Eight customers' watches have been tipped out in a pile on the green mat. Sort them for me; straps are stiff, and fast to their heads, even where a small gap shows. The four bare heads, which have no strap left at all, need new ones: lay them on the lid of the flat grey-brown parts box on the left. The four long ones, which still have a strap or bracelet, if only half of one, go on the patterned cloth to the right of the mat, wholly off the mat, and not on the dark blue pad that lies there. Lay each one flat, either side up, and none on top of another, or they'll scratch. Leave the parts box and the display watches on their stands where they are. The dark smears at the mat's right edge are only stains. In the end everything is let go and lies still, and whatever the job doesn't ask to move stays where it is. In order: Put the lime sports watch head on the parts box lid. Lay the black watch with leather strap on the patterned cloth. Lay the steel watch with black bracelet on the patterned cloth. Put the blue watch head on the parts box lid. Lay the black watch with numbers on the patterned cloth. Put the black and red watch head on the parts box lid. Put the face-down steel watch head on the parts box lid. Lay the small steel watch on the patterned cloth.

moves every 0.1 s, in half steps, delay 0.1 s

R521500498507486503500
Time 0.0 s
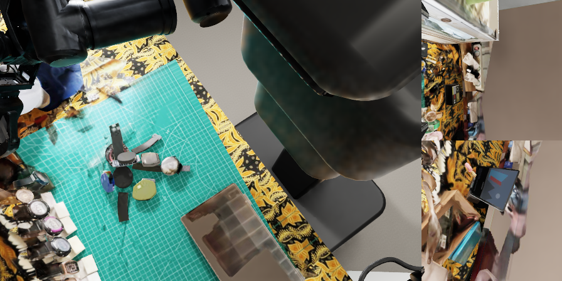C572 R389662302445559441424496565107e496628364 L511629212413523456455502589107e629590276

R541500496515472505500
R551502498519466506500
R552504497521466507500e486470572
R552506497521466507500e482468571
R552506497521464507500
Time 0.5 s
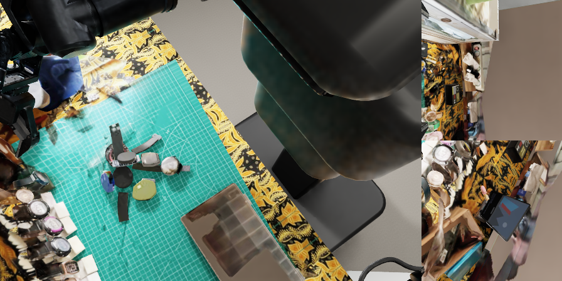C572 R398662301457565437412485544107e495624375 L511629212413523456455502589107e629590276

R554508497522464505500
R554508497520464504500
R553508495519464506500
R552510497521466507500
R553510495519466506500
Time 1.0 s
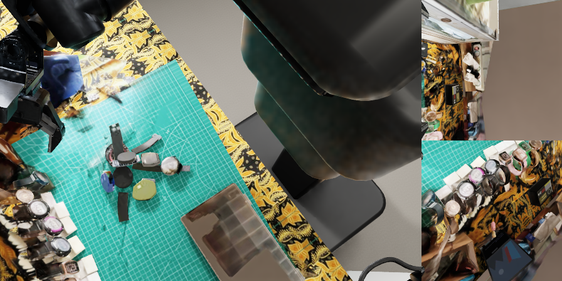C572 R411664300473574438404474512107e490617387 L511629212413523456455502589107e629590276

R552510492519464506500
R551514494519464506500
R551514494519464506500
R549514493519466506460
R548512490519466506460
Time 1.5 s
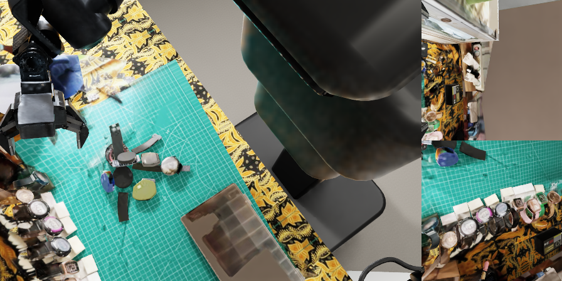C572 R423667298486583445407470478103e482610394 L511629212413523456455502589107e629590276

R548514490519464506465
R546514490519464506484
R546516490519464506495
R545516487519464506500
R542516488517466505500
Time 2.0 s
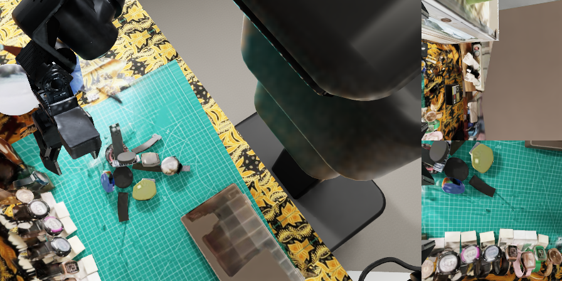C572 R435671296497591458421472446064e474606394 L511629212413523456455502589107e629590276

R541518487516466507500
R540522489518466508500
R542522488519466506500
R541522487517466505500
R539524486517466505500
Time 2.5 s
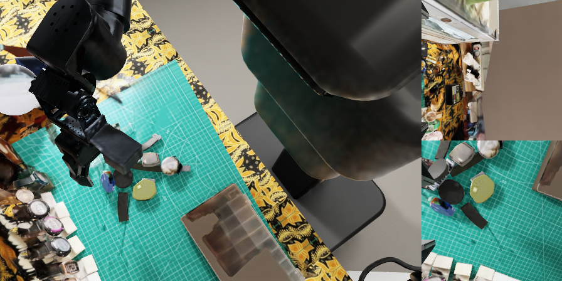C572 R446676294501597474443479420064e468607389 L511629212413523456455502589107e629590276

R539524486519466506500
R538524484517466505500
R523514488510480502500
R517512492507484503500
R520514494511482505500
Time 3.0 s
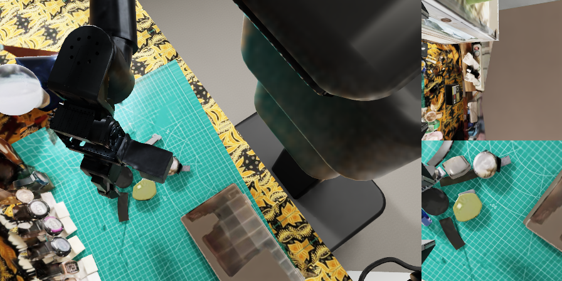C572 R455682291502599488466489406064e465611381 L511629212413523456455502589107e629590276

R526516492512482503500
R515510491506486501500
R511508494504488502500
R510508498505490502500
R515508496506490501500
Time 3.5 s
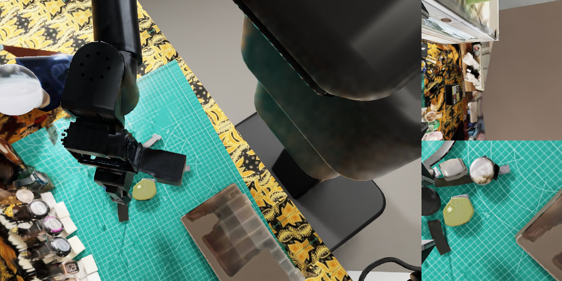C572 R459684290500600495479495402064e464613377 L511629212413523456455502589107e629590276

R511508494505490502500
R511508496505490502500
R510508498506492501500
R503504497
hold
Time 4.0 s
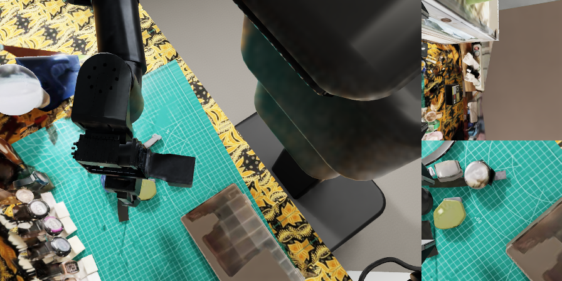C572 R462686289500600500487500401064e464614374 L511629212413523456455502589107e629590276

hold
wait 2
R504530502
R508560501
R512564503
R510554502
